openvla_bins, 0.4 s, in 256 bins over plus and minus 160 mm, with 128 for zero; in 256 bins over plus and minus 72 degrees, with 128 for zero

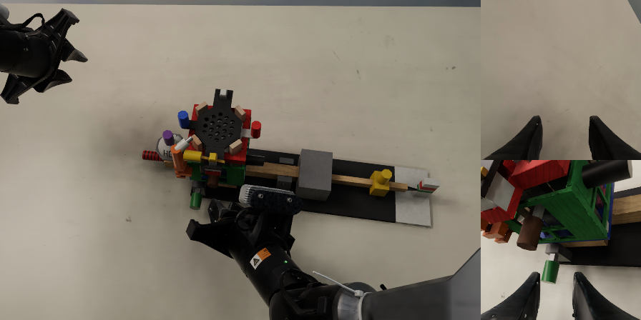R -24 73 652, -42 -42 80, 82 19 53, 27. L -273 -152 699, 30 -5 95, 66 -70 -25, 37. Camera 705, 1 -44 -90

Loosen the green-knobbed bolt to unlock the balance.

121 134 134 120 119 142 69 79 106 176 135 110 177 94
